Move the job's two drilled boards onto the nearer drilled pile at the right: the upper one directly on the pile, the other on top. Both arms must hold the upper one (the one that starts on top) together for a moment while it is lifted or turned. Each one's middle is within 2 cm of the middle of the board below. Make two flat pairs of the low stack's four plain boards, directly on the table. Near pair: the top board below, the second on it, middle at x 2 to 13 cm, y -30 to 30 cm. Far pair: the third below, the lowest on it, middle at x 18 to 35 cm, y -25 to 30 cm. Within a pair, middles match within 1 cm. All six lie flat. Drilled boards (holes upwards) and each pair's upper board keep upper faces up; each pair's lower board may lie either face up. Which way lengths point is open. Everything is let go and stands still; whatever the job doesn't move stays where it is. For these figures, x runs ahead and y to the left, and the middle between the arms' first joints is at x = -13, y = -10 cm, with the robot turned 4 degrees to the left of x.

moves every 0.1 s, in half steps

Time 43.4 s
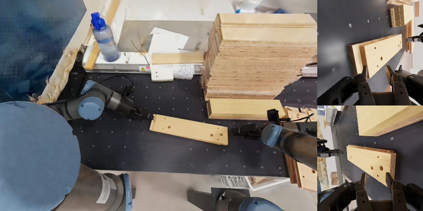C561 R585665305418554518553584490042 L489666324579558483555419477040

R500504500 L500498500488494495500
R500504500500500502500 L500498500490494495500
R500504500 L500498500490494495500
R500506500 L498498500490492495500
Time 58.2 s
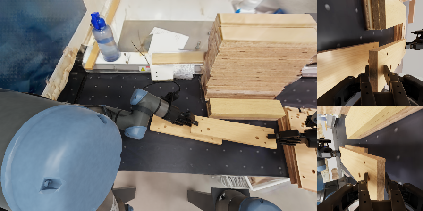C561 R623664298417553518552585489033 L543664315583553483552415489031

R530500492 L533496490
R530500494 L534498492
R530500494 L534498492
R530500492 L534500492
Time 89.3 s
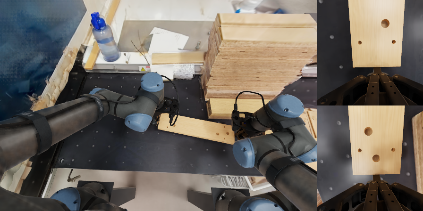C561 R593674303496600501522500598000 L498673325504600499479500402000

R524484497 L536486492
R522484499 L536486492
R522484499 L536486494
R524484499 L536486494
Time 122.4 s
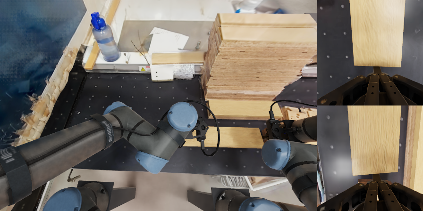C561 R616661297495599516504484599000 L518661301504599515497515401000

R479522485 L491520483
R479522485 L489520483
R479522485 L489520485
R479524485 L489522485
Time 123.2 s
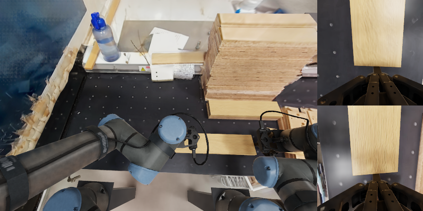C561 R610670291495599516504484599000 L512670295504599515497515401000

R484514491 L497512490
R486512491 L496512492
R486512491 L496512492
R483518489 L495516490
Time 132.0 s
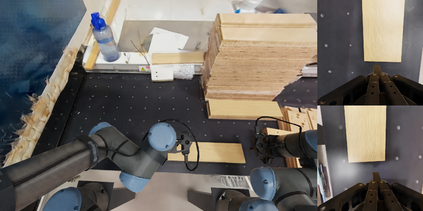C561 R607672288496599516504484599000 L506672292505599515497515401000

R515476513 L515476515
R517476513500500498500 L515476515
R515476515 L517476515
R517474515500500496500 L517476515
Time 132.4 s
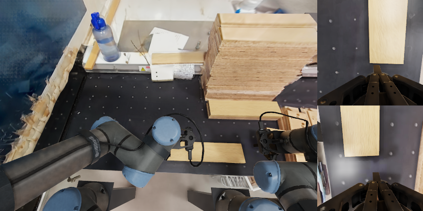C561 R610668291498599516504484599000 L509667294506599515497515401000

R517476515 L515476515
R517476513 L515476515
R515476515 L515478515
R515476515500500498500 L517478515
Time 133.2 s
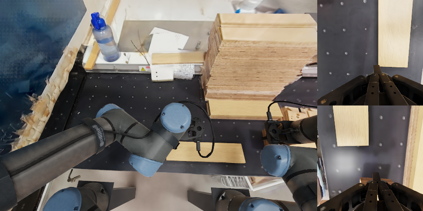C561 R616659296501599515503485599000 L515659300506599515497515401000

R521488519500500498500 L521488519
R523492519 L523494521
R525496521500502496500 L523500523
R525496521 L523500523
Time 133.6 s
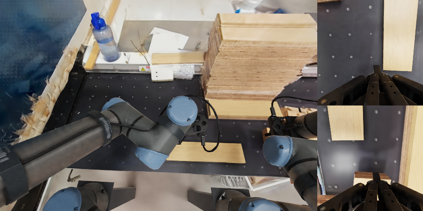C561 R620658300502599515504485599000 L519658304506599515497515401000

R525498523500500496500 L523500521
R525498523 L523500521
R523498523500500496500 L525500521
R525498523 L525502521
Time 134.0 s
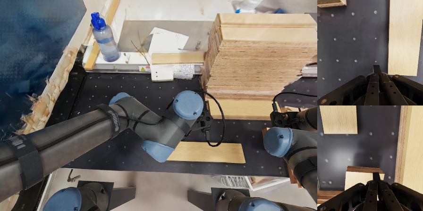C561 R625658304504599515503485599000 L524657308506599515497515401000

R525500523500500496500 L525502521
R525500521 L523502521
R523498521500500496500 L523500523
R525498521 L523500521
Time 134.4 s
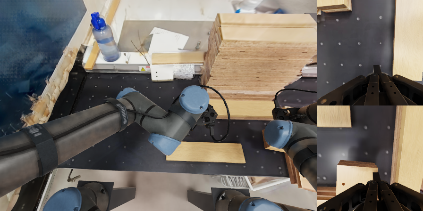C561 R629658308506599515503484599000 L528657312506599515497515401000

R525498523500500496500 L523502521
R525500523 L523502521
R523500523500500496500 L523504523
R525502521 L525504523
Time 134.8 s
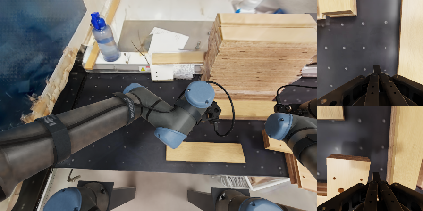C561 R633658312508598515503484599000 L532658316506599515497515401000

R525502521500500496500 L525504521
R525502521 L523504521
R525502523500500496500 L523504521
R525502523 L523506521
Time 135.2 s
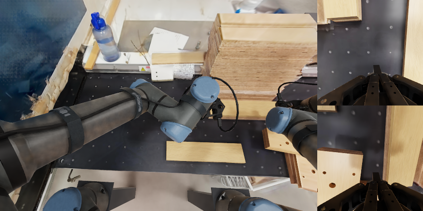C561 R637658316510598515502484599000 L536658320506599515497515401000

R525502523500502496500 L525506521
R525504521 L523506521
R525504521 L523506521
R525506521500500498500 L523508521
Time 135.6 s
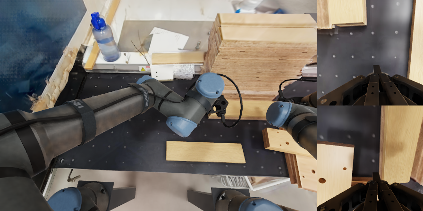C561 R642659320512598515503484599000 L540659324506599515497515401000

R523504523500500496500 L523508521
R523506521 L523508521
R523504521 L523508521
R525506521500500496500 L525510521
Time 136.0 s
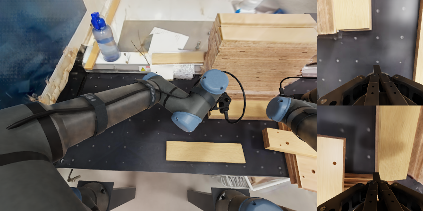C561 R646660324514598515503484599000 L544660328506599515497515401000

R525506523 L525510521
R525506521 L523508521
R523506523500500498500 L523508521
R523506521 L523508521
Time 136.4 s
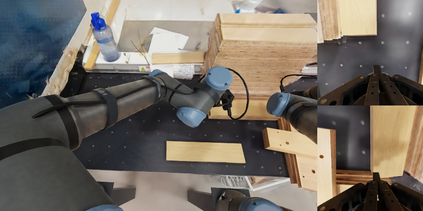C561 R650661328515598515502484599000 L549661332506599515497515401000

R525506521500500496500 L523510521
R525504521 L521510521
R523504521500500496500 L521508519
R521504519 L519508517
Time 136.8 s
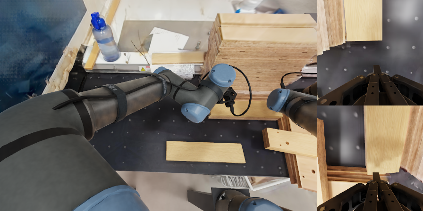C561 R654662332517597515502484599000 L552662336506599515497515401000

R517504513 L517506513
R515504513500500498500 L513508513
R513504513 L513506513
R513504513 L513506513
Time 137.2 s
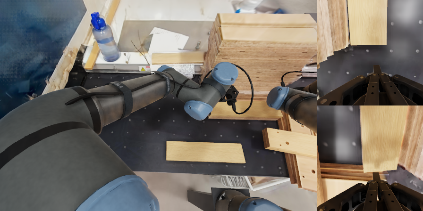C561 R657663334519597515502484599000 L555663338506599515497515401000

R511502511 L513506511
R511502511500500498500 L512506509
R511502511 L510506509
R508502506 L506504504
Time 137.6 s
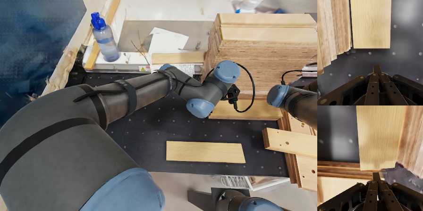C561 R659664336519597515502484599000 L557663340506599515497515401000

R506500506 L506504504
R506500504 L506504504
R508502506 L508504506
R506502504 L506506504
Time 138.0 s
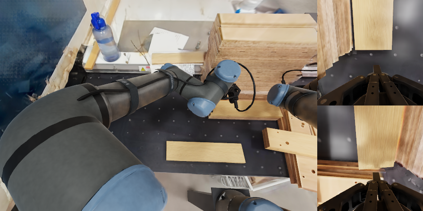C561 R660664337519597515502484599000 L558664341506599515497515401000

R506502506500500498500 L506504504
R506500504 L506504504
R506502504 L506504504
R506500504 L506506504
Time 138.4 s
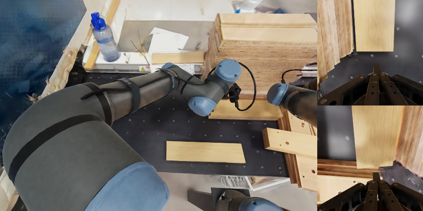C561 R661664338520597515502484599000 L559664342506599515497515401000

R506502504 L504504504
R506500504 L506504504
R504502504 L504504502
R504500504 L506504502
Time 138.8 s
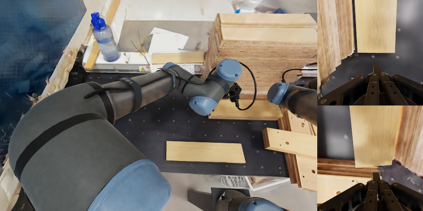C561 R662664339520597515502484599000 L560664342506599515497515401000

R504502504 L504504502
R506500504 L504504504
R504500502 L504504502
R504500502500500498500 L504504504
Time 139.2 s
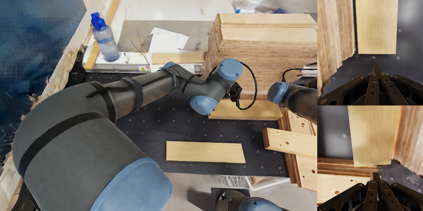C561 R662664339520597515502484599000 L560664343506599515497515401000

R504502502 L504504502
R504502502 L502504502
hold
hold
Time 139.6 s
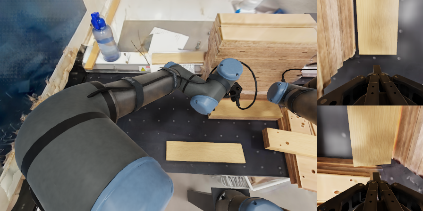C561 R663665340521597515502484599000 L561664343506599515497515401000

hold
hold
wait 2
R500506500 L502508500
R500514500 L502514500
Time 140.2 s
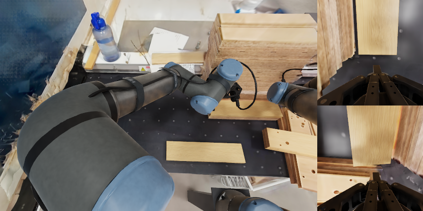C561 R663665340521597515502484599000 L561665343505599515497515401000

R500520498 L502518500
R500516498 L500514500
R500514498 L500514498
R500512498 L500514498
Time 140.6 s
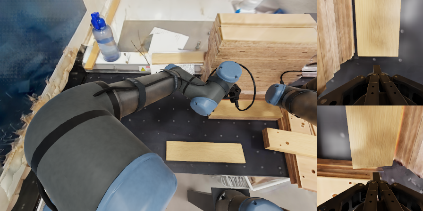C561 R663668340521597515502484599000 L561668343505599515497515401000

R500514498 L498514498
R500512498 L498514500
R500512498 L498512500
R500508498 L500510500
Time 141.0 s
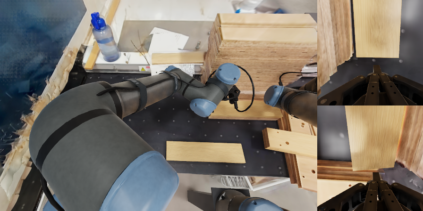C561 R663670340521597515502484599000 L561670343505599515497515401000

R500508498 L500508500
R500506498 L500508500
R500506498 L500508500
R500506498 L498508500
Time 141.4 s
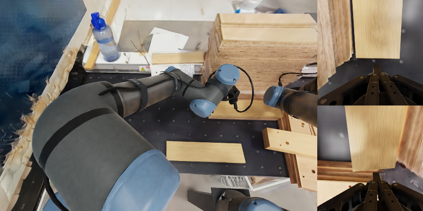C561 R663671340521597515502484599000 L561671343505599515497515401000

R500506498 L498510498
R500506498 L498508498
R500504498 L498508500
R500506498 L498508500
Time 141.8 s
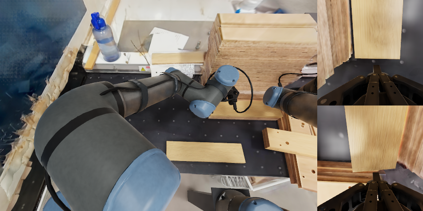C561 R663671340521597515502484599000 L561672343505599515497515401000

R500506498 L500508500
R498506498 L498508500
R498504498 L500506500
R498504498 L500504500
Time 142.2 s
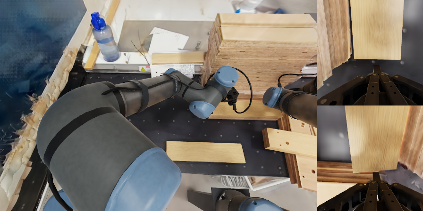C561 R663672340521597515502484599000 L561673343505599515497515401000

R500504500 L498506500
R500506500 L498506500
R500504500 L498506500
L500504500
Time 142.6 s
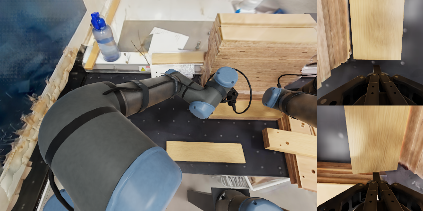C561 R663673340521597515502484599000 L561674343505599515497515401000

hold
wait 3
R496500500
R492500500
R488498499
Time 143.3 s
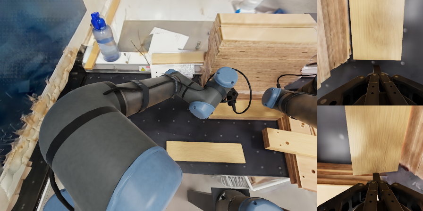C561 R663673339521597515502484599000 L561674343505599515497515401000

R486496501
R486496501
R488498501
R492498502
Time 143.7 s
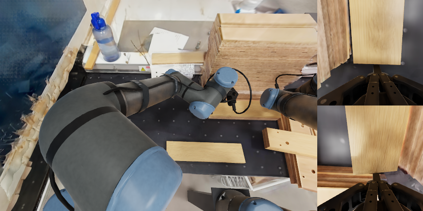C561 R661673340521597515502484599000 L561674343505599515497515401000

R498500502499500510500
R502502500499500520500
R506504500501498526500
R504504500501498518500
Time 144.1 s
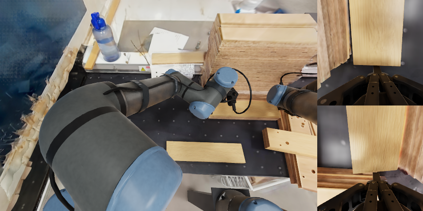C561 R661673340510598515503485599000 L561674343505599515497515401000

R502504500501498514500
R500506500499500512500
R500506500499500514500
R500506500501500512500
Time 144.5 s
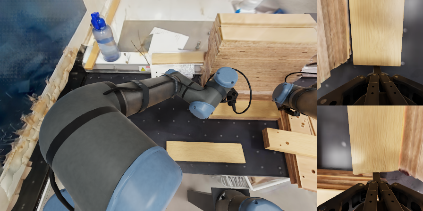C561 R661674340502599515504485599000 L561674343505599515497515401000

R502504500501498512500
R502506500501498512500
R500504502500498508500 L502500500
R498502502 L502500500
